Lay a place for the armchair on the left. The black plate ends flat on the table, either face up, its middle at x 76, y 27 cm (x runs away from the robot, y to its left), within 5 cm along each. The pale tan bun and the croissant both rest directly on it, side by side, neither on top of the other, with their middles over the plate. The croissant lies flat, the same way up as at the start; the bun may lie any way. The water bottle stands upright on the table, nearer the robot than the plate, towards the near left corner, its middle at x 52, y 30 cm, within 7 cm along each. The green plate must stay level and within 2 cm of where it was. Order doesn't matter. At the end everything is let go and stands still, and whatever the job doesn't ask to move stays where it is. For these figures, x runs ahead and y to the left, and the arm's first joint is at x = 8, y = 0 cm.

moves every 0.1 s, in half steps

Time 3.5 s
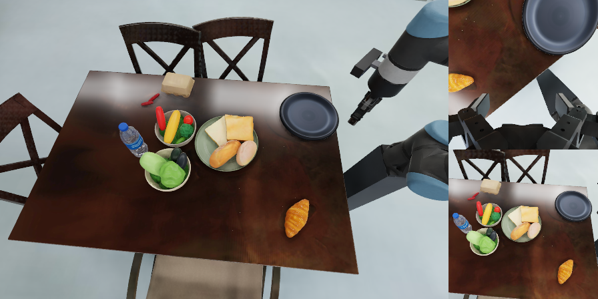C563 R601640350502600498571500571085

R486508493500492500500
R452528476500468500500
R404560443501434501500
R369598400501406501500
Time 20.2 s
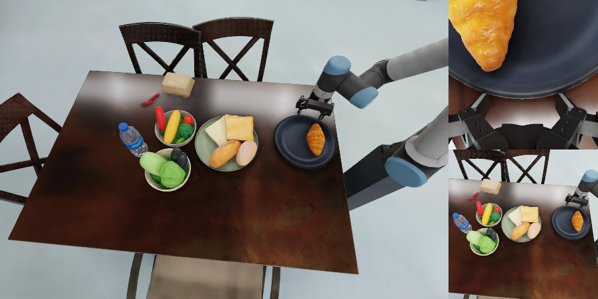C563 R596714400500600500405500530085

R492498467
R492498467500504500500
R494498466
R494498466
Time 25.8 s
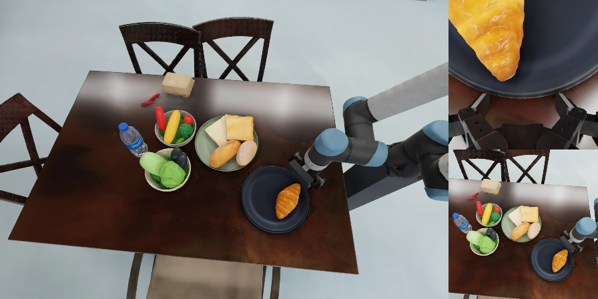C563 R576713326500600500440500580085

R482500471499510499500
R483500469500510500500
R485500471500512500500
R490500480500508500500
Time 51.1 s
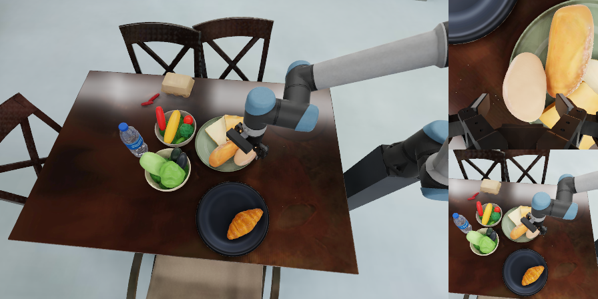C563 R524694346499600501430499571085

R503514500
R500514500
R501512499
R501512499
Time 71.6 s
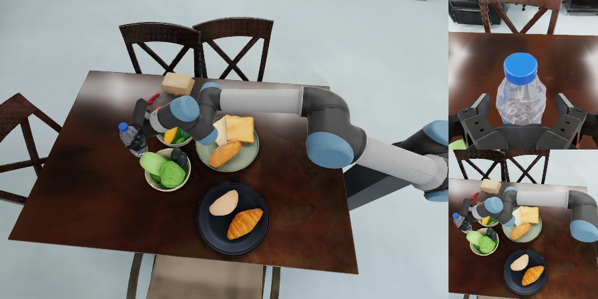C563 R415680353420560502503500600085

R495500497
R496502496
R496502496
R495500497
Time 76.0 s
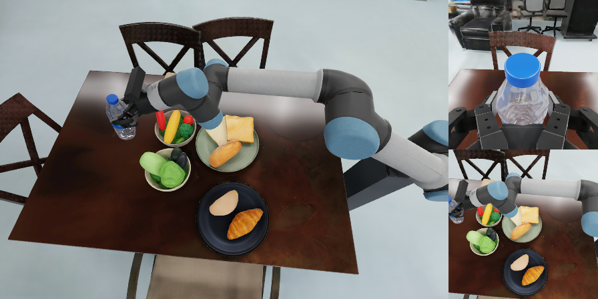C563 R418644351412547502502500600059

R522494462501494499490
R530490449501492499490
R541490437500492497490
R553490427500488497490
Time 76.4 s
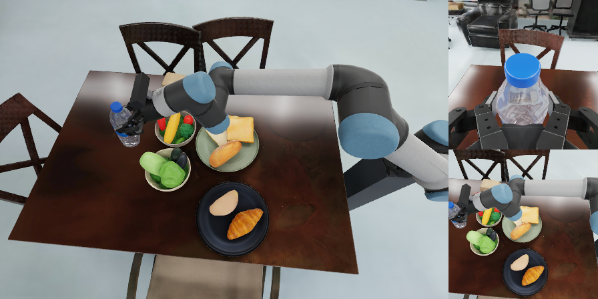C563 R424642342413549498497500600059

R563490417502486496490
R576490411502486496490
R591492406502486496490
R605494402502484496490
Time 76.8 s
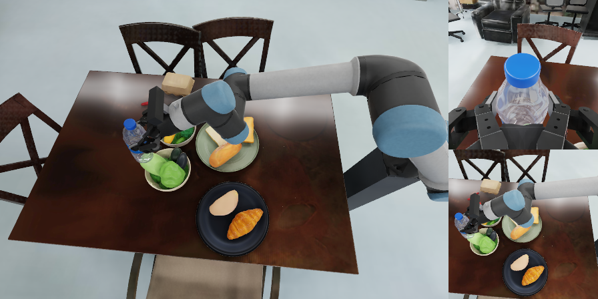C563 R439641327415551491489499599059

R618498398502482496490
R629500399502482496490
R644506400502482496490
R655508403502482496490
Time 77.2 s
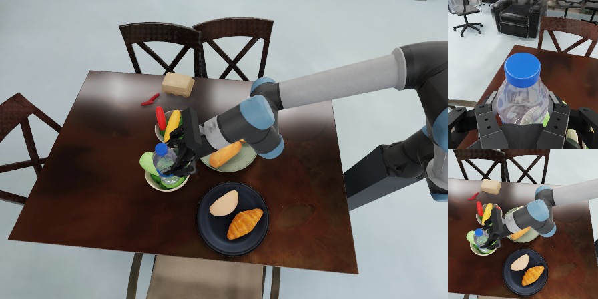C563 R463642309418554482478499597059

R666514407502482496490
R674518413502482496490
R679522419502482496490
R683526426500482494490
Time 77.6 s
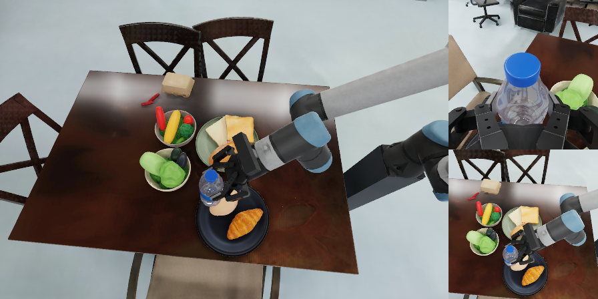C563 R496645293422556473467499594059

R683530432500484494490
R682534440502484496490
R676536448500484497490
R670536456500484497490
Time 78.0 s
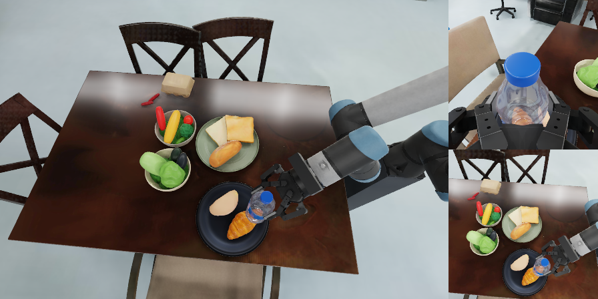C563 R529651283426558466458500591059

R658536461500486497490
R645536468503488497490
R628534475501490499490
R610530483500492497490
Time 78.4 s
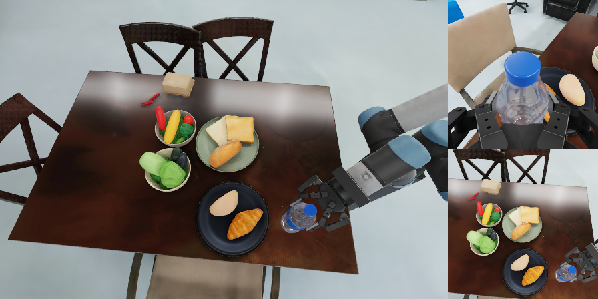C563 R555657278430560461451500587059

R590526487500492497490
R566520490500494497490
R539514492
R517506495
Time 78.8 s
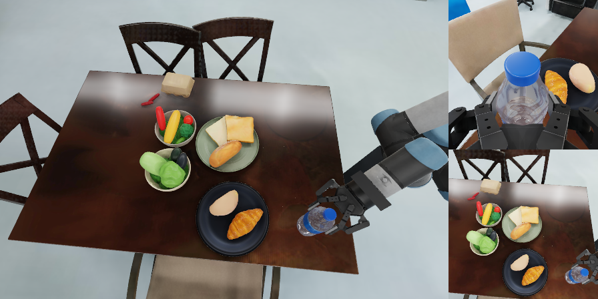C563 R566660276432560459449500586059

R506504498
R501502499
R501504499
R501504499
R501504499
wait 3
R500514500
R500526500
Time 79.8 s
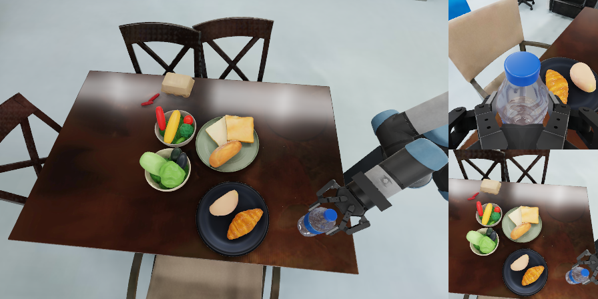C563 R566661276432560459449500586059

R500534500
R500534500
R500534500
R500534500
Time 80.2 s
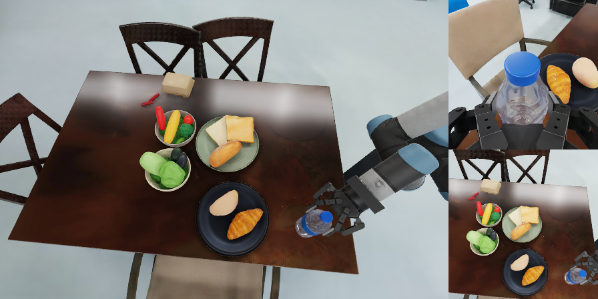C563 R566668276432560459449500586059

R500526500
R500526500
R500528500
R500534500
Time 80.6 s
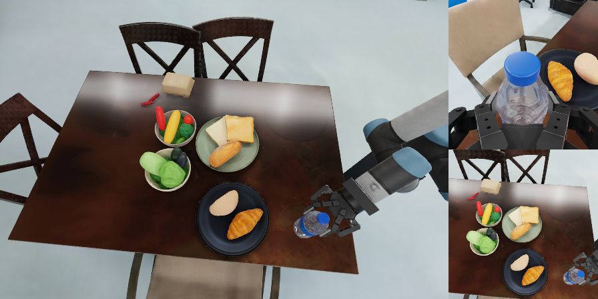C563 R566673276432560459449500586059

R500534500
R500534500
R500534500
R500526500
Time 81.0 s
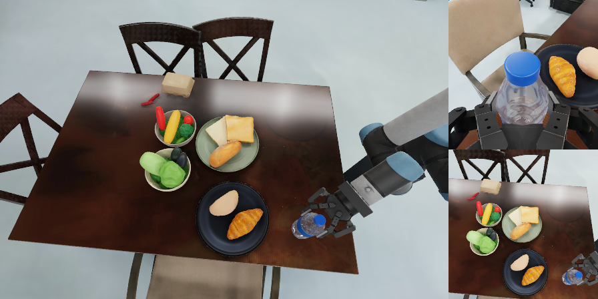C563 R566678276432561459449500586059

R500518500
R500514500
R500510500
R501508499
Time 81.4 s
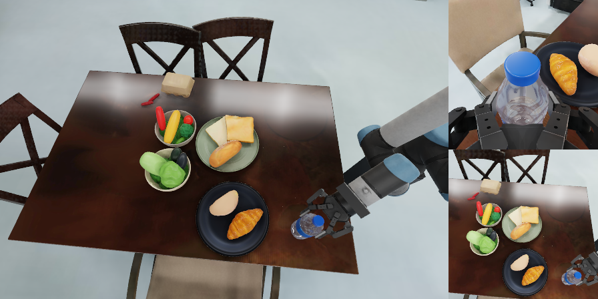C563 R566681276432561459449500586059

R500502500500500500525
R500502500500500500525
R500500500500500500525
R500500500500500500520
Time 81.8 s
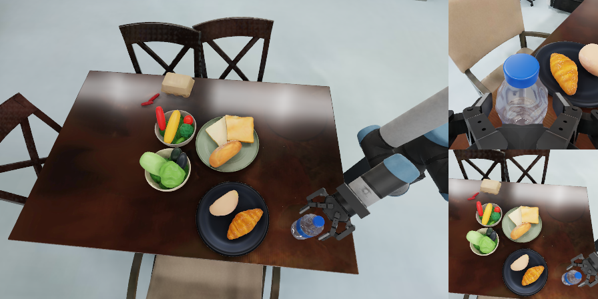C563 R566681276432561459449500586081

R500500500500500500507
hold
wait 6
R533472522
R567442542
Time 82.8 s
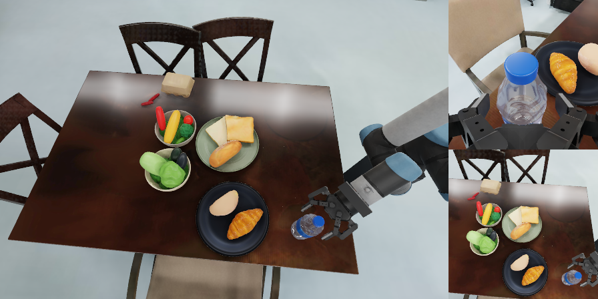C563 R569678278432561459449501586085

R592418555
R590416554
R556446533
R523476514
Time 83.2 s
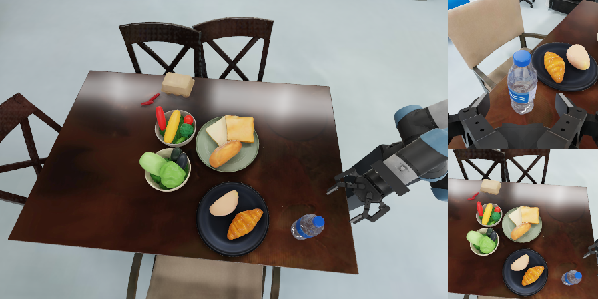C563 R583666286432561459449500586085

hold
hold
hold
hold
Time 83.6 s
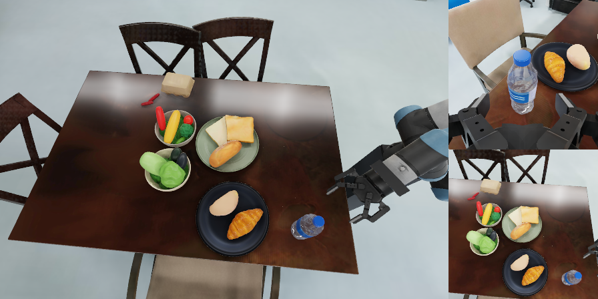C563 R583666286432561459449500586085

hold
hold
hold
hold
